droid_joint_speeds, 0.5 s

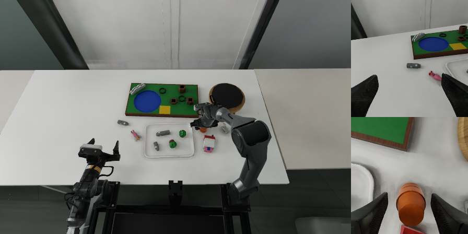R joints 22 106 -59 -1 39 10, 332 -176 34, 16 3 -99, 19 -98 0, 67. L joints -2 5 0 -4 19 5, 183 286 158, 95 -3 -33, -7 -99 -11, 100. Camera -137 -21 907, 52 0 -86, 0 -100 0

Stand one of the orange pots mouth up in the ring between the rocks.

[0.00, 0.00, 0.00, 0.00, 0.00, 0.00, 0.34, 0.00, 0.00, 0.00, 0.00, 0.00, 0.00, 0.00]
